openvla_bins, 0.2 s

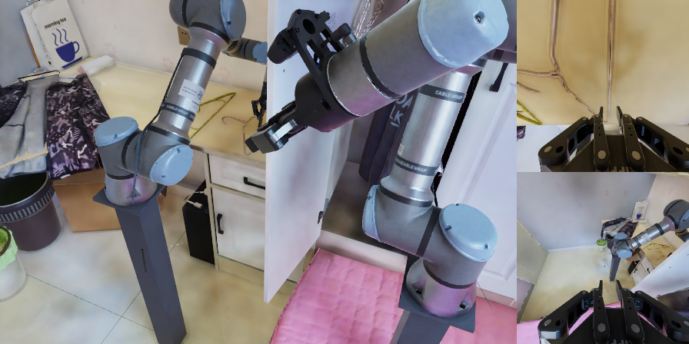R 3 -50 592, -59 29 75, 55 -55 64, 30. L 22 -184 1638, -20 95 25, 90 28 -33, 31. Camera 974, 0 -76 -65

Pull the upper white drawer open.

128 128 128 128 128 128 88 128 129 128 128 129 128 88
